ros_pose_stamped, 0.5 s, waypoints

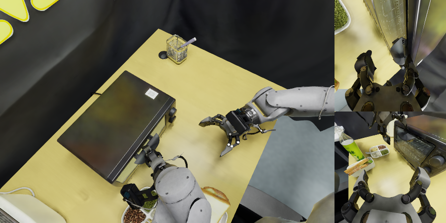R 314 -156 166, 45 86 -24, 88 -47 -1, 119. L 435 0 170, 55 -20 -82, 77 -27 58, 83. Camera 327 67 765, 25 -36 -90, -83 -56 0
right_pose: {position: {x: 0.3139, y: -0.1558, z: 0.1663}, orientation: {x: -0.675, y: -0.403, z: -0.527, w: 0.321}}
right_gripper: {position: 0.1190}
left_pose: {position: {x: 0.4349, y: 0.0003, z: 0.1700}, orientation: {x: 0.779, y: 0.549, z: 0.175, w: 0.248}}
left_gripper: {position: 0.0832}

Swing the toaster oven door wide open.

right_pose: {position: {x: 0.3140, y: -0.1558, z: 0.1663}, orientation: {x: -0.675, y: -0.403, z: -0.527, w: 0.321}}
right_gripper: {position: 0.1205}
left_pose: {position: {x: 0.4097, y: -0.0034, z: 0.1452}, orientation: {x: 0.779, y: 0.550, z: 0.174, w: 0.246}}
left_gripper: {position: 0.0844}
